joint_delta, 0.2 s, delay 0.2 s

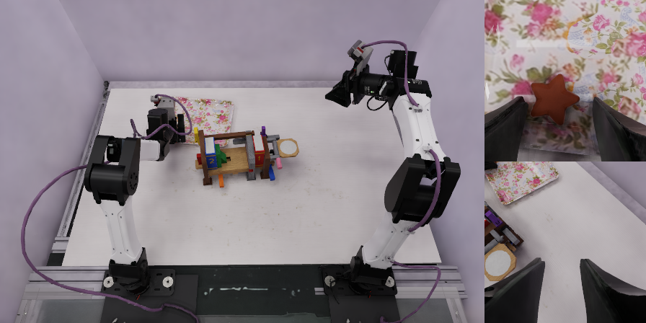R joints -8 105 100 -36 -55 -30, 470 -241 275, 55 75 -37, 79 -62 -7, 35. L joints -5 117 62 24 -5 -3, 517 271 23, 85 0 -52, 0 -100 1, 68. Camera -189 24 952, 53 -1 -85, 0 -100 0

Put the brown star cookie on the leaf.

R500500500500500500501 L503505506508498500500
